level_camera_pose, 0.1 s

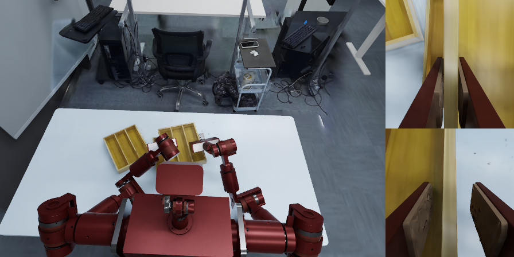R 60 1058 653, -17 76 62, 97 0 26, 26. L -139 1063 600, -9 94 33, 97 1 26, 7. Camera 1217, 2 82 57, 100 -2 0
R515765413483576562597500526026 L465766400491594533597501526007

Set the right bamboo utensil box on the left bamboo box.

R515763412483576562597500526039 L466765400491594534597500526000
